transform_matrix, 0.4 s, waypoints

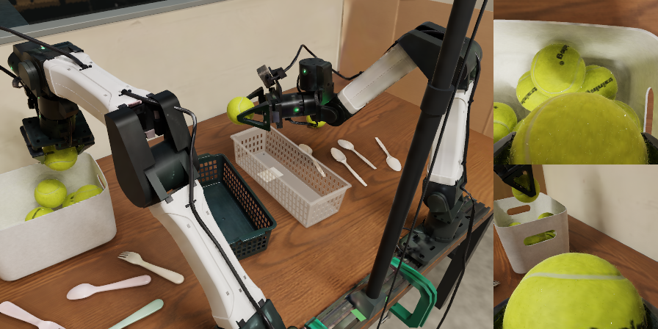R 434 -38 218, 53 84 -10, 84 -53 -8, 65. L 533 348 207, 44 10 -89, -1 -99 -11, 65. Camera -193 437 655, 63 -49 -60, -61 -79 1
right matrix: 0.122 0.842 0.526 0.434 0.040 -0.533 0.845 -0.038 0.992 -0.082 -0.098 0.218; gripper: 0.065
left matrix: 0.898 -0.012 0.439 0.533 -0.060 -0.994 0.096 0.348 0.435 -0.112 -0.893 0.207; gripper: 0.065

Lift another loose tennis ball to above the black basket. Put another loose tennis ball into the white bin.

right matrix: 0.239 0.933 0.268 0.398 -0.084 -0.255 0.963 0.041 0.967 -0.253 0.017 0.215; gripper: 0.023
left matrix: 0.940 -0.057 0.336 0.526 -0.098 -0.989 0.107 0.409 0.327 -0.134 -0.936 0.140; gripper: 0.023
